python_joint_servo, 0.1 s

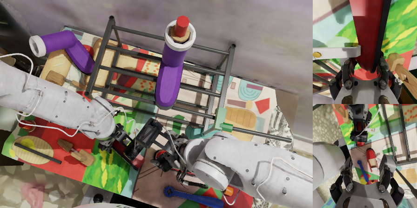R joints -155 56 140 -125 11 8 29, 258 -8 207, -2 50 -87, 94 -29 -18, 84. L joints -5 -61 53 -102 39 -20 -23, 242 155 28, -18 -16 -97, -93 35 11, 57. Camera 221 -5 960, 21 7 -98, 30 -95 0
right.servo_j([-2.699, 0.976, 2.439, -2.187, 0.195, 0.137, 0.507])
right.gripper.move(0.084)
left.servo_j([-0.090, -1.068, 0.917, -1.787, 0.687, -0.352, -0.402])
left.gripper.move(0.057)

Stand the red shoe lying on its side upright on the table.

left.servo_j([-0.090, -1.068, 0.917, -1.787, 0.689, -0.353, -0.400])
left.gripper.move(0.016)
